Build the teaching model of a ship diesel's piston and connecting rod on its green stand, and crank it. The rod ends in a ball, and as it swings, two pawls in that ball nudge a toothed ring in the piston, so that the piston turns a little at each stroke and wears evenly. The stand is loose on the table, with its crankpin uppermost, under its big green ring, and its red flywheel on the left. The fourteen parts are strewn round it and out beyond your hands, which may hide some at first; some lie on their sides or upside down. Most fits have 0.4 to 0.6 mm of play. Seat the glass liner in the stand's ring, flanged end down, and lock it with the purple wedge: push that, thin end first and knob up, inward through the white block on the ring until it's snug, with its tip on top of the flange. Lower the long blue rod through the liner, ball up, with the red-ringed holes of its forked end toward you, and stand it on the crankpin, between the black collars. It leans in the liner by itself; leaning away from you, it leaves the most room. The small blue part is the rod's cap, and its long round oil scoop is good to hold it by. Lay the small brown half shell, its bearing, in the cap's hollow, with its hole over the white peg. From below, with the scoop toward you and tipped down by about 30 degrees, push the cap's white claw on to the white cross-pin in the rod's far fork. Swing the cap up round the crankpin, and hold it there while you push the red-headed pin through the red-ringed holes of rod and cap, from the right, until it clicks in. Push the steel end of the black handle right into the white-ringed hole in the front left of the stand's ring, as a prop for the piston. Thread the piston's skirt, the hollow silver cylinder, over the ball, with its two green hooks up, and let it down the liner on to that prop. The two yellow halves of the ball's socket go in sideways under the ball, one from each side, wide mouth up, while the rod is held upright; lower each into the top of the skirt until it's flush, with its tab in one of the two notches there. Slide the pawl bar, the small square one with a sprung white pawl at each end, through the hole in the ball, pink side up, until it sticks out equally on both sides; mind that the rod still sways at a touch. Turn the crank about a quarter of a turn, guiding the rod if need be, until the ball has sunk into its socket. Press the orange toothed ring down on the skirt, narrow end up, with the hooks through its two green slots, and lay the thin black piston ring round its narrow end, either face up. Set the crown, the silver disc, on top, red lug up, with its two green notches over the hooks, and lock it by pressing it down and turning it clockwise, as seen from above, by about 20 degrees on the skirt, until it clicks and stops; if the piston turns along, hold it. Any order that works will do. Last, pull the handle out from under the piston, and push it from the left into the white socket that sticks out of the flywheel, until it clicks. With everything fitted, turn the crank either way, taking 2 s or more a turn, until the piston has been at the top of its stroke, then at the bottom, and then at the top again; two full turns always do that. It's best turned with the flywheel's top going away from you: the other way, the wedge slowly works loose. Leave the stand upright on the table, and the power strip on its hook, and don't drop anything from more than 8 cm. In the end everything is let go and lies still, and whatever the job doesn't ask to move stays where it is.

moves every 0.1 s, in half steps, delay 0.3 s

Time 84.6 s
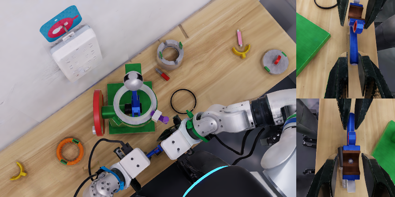C578 R510746271436572473444481581027e579692287 L499749266563561548560500420010e469697202

L497502498
hold
hold
hold
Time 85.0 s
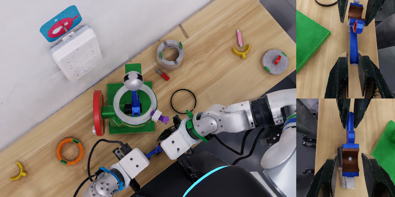C578 R510746272436572473444481581027e579692287 L498749266562562547561499421010e469697202

hold
R511478502
R519458504
R525462510497512505500
R523478513492526509500
R516496526491538513500
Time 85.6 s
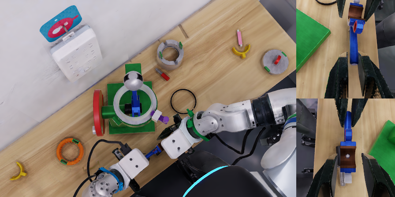C578 R510744273436572474444479580027e581691287 L498749266562562547561499421010e469697202

R511502534493540514500
R511510537493542514500 L495496494502486494491
R515514542494544513500 L487492486504472491491
R515516542493544514500 L483488486506462487491
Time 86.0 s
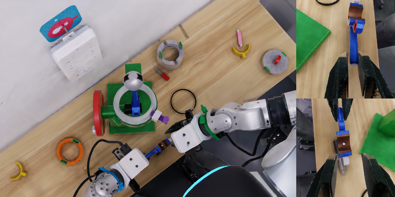C578 R514741276429568482459480589027e587687284 L498749266562562547561499421010e469697201

R514514543493544514500 L483482493511460488491
R514516546493546514500 L480482494511460488491
R513516548493546514500 L480482491509460487491
R511518551493546514500 L480482491508460488491
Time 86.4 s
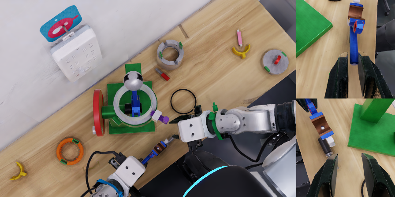C578 R516743282421562499484481597027e591689280 L496749262557559558573497432010e471696195

R510518556494544513500 L481482489508460488491
R510520560492544512500 L481482489508462488491
R510520563492544512500 L481482489509462487491
R510520563492546512500 L479484488509460487491
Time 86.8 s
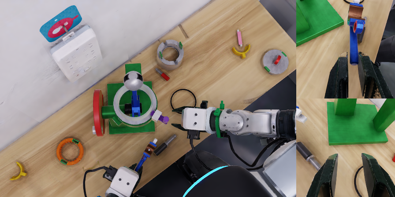C578 R517745290418554519513485598027e591692275 L493747259544553573587494451010e474695187

R511522566492546512500e478532475 L480484486509460487491
R508520562493542510500 L484486489508462488491
R507518556493536510500 L487488491507468490491
R510516546495530507500 L490490490506474492491
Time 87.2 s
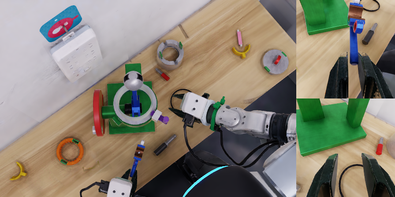C578 R516748301421548538539491592027e589697272 L489745256529547583596489473010e479693181

R508512527495520504500 L495492494505484493491
R508510520496516502500 L499496494502488494491
R505510521496514502500 L499496494502488494491
R504510519496514502500 L501498491502488494491
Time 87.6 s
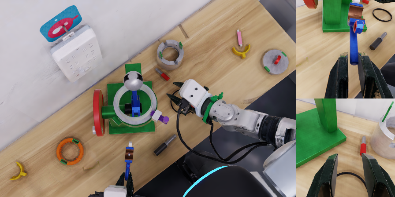C578 R516750310428545552557497582027e584702269 L486743254515543589599486490010e483692178

R505510518498512503500 L500498493502488494491
R506510516498512503500 L502498494502488494491
R506510516498512503500 L500498493500488493491
R506508516498512503500 L503498492502490494491
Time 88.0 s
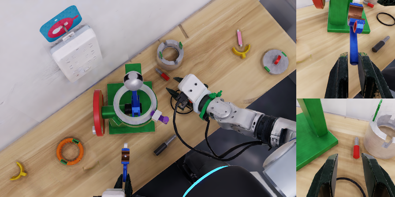C578 R516751313431544557563499577027e582703269 L485742253509541591599484497010e485692176

R503506509497508501500 L503500495502494494491
R505506503 L505502496
R503506499 L506504495
R502504497 L508504496
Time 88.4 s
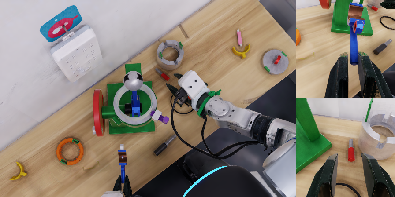C578 R516751316434543561568501573027e580704269 L484741253504540592598483503010e486692175

R502504497 L508504496
R502504497 L507504497
R502504497 L505504496
R502502497 L504502498
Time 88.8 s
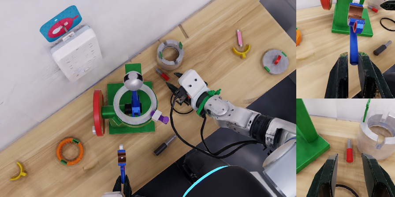C578 R516751317435544562569501572027e580704269 L484741253504539592598482504010e487692175

R502502497
hold
hold
hold
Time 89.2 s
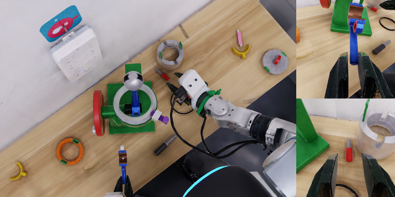C578 R517752317435544562569501572027e580704269 L485742252504540592598481504010e487692175

hold
R493516507
R487532515
R486540520500502500500
R491540520
R491532516
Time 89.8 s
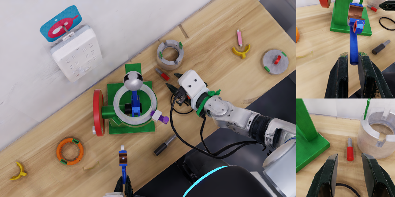C578 R516753317435544562570502572027e579705269 L485742252504540592598481504010e487692175

R496524517
R499514509
R499506504
R498500503503498499473
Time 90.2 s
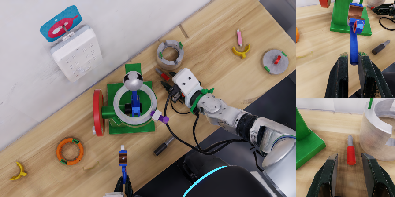C578 R513759319435544562570503571027e571707270 L485742252504540592598481504010e487692175

R496498502503498499473
R496498502503498499486
R496498502503500499490
R496498502503500499490
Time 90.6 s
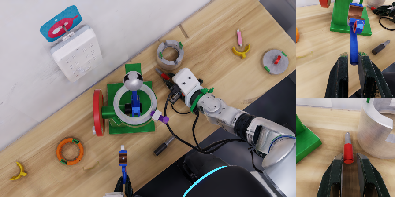C578 R514761320436545562571502571013e570707270 L485742252504540592598481504010e487692175

R499498502502500501490
R500478500
R500460500
R499446497
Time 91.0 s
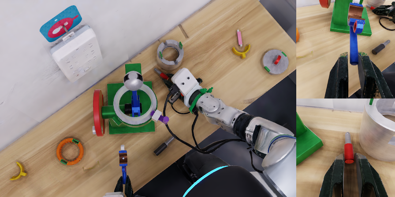C578 R513761320435544562570502571011e570707270 L485742252504540592598481504010e487692175

R493444493
R493462493
R495482494
hold
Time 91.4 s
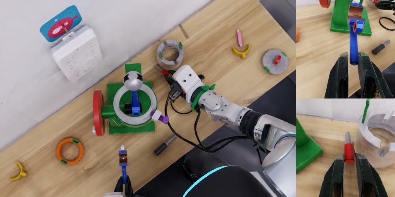C578 R514755321435543563570500572011e574706271 L485742252504540592598481504010e487692175

R504500501
R504502501
R504502501
hold
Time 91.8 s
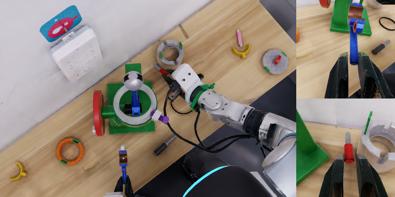C578 R513750320435543562569501572011e577705271 L485742252504540592598481504010e487692175

hold
hold
hold
R501494491511496495490 L522500520
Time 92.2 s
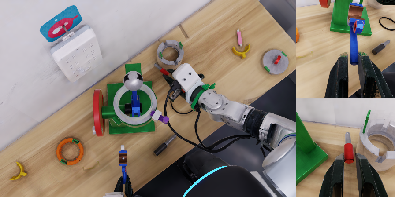C578 R513751320435543562570501572011e577705271 L485742252504540592598481504010e487692175

R501486484522490493490 L544500538
R498482479527486492490 L554500545
R494476474533482491490 L542502548
R493474471537480489490 L529502554
R494472467542478488490 L513500558
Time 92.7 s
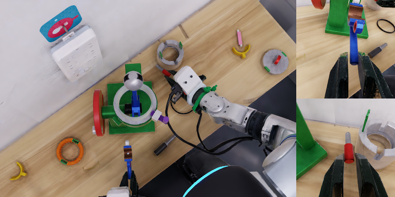C578 R514750319436542564569497572011e578704271 L488742255504540592598479505010e488694176

R493472464542478488490 L507502553
R493472464542478488490 L502504533
R495472462542478488490 L502506511
R495474462542476488490 L501506498
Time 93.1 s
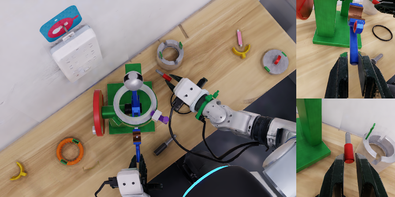C578 R514746315431532565560475576011e581703270 L493741266504539592598480504010e489701183

R494474459542476488490
R494474459542476488490
R494476459542478488490
R497478462542478488490
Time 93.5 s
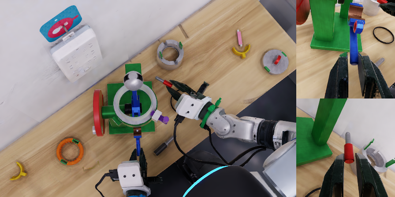C578 R515741310426522564549452573011e584702269 L493742269504540592598481504010e489702185

R498478460541478487490
R498478460541478487490
R498476460541478487490
R498476460542478488490
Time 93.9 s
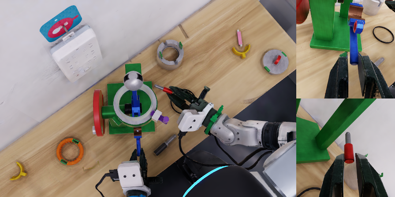C578 R514737305421513559538434565011e586700269 L494742269504540591598481504010e489702185

R500478458543480486490
R500478458543480486490
R500478461541480487490
R500478461541478487490
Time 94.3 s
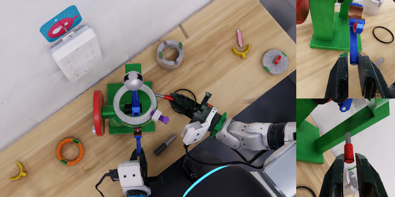C578 R515733299414505551524416548011e589698270 L494742269504540591598481504010e489702185

R500478458541478487490
R498478457542478488490
R496478461540480488490
R496486471528486490490e508496491
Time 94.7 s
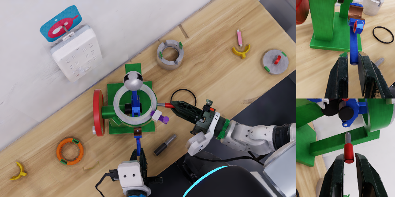C578 R515728294409500542513405528011e591696270 L494742269504540591598481504010e489702185

R490496479515492493490e502504489
R484498489507496497490
R480498491506496499490
R481498492506496499490
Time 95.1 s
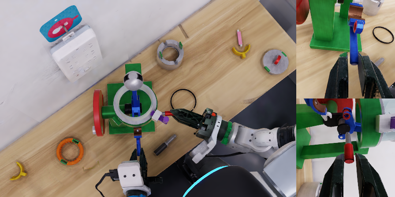C578 R515725289406498533505401510011e592694270 L494742269504540591598481504010e489702185

R482500490
R482502490
R482502490
R490502490
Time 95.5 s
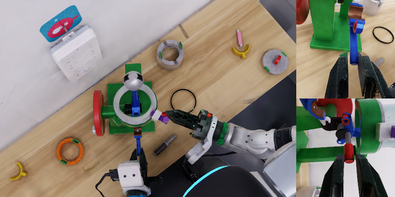C578 R512724289405498532505400507011e591696270 L494742269504540591598481504010e489702185

R496504492
R498504492
R498502492
R497502493
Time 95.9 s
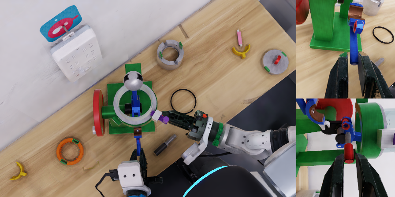C578 R509724288405498532505400507011e590697270 L494742269504540591598481504010e489702185

R497502493
R499502494
R499502497
hold
hold
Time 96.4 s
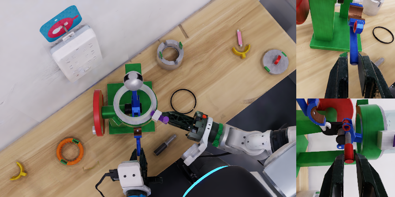C578 R509724288405498531504400506011e590697270 L494742269504540591598481504010e489703185

hold
L499500519
L499498533502500501491
L498502530
L498506520500500500491
L499506519502500501491
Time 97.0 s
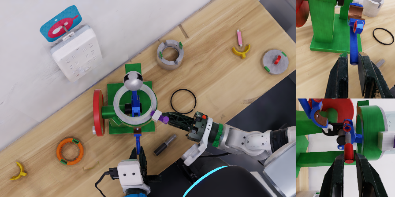C578 R509725288405498531504400506011e590697270 L493741271504539592598481503010e489703187

L498504520
L499502519503500499491
L499502516503500499491
L499502516513500502491
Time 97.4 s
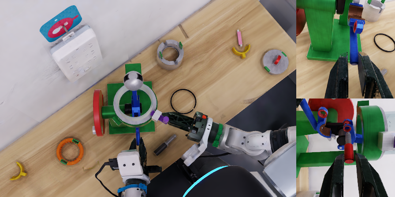C578 R509725288405498531504400506011e590697270 L493742276504538592598481504010e489706191

L499500516525502503491
L497500515527502504491
L497500508517502504491
L499498504508500503491
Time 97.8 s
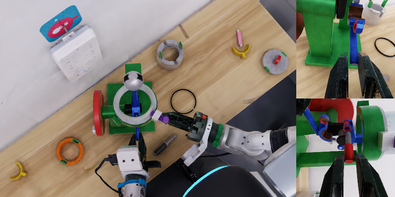C578 R509725288405498531504400506011e590697270 L493742279504533594598480503010e490707193

L501496503
hold
hold
hold
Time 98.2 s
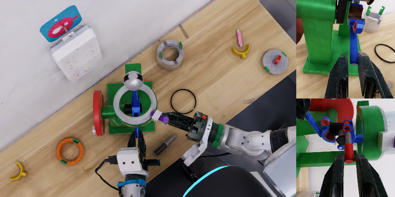C578 R509725288405498531504400506011e590697270 L493742281504525597598481501010e492708195

L501496503
L502492504502500501491
L503490507
L503492509
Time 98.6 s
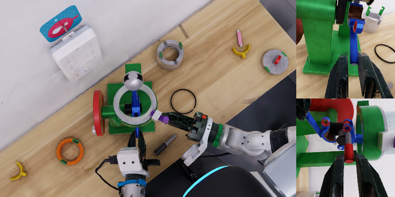C578 R509725288405498531504400506011e590697270 L493742281504524597598481501010e492708195

L502494511
L502496511
L502498508
L502498504
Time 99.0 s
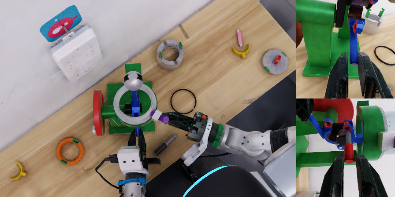C578 R509725288405498531504400506011e590697270 L493741282504524597598482501010e492708195

hold
hold
R498500499 L499492497488500499491
R494500498501500498490 L500486493476500500491
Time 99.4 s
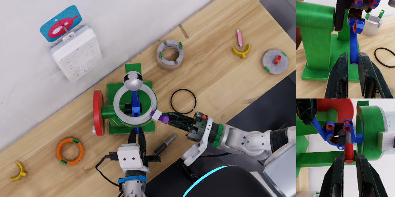C578 R509725288405498531504400506011e590697270 L493741283504524597598482501010e492709196

R493500500 L504480491467502499491
R490500500499500497490 L501478491465500498491
R490500500 L503478492463500497491
R491498499497498498490 L501478491463500497491
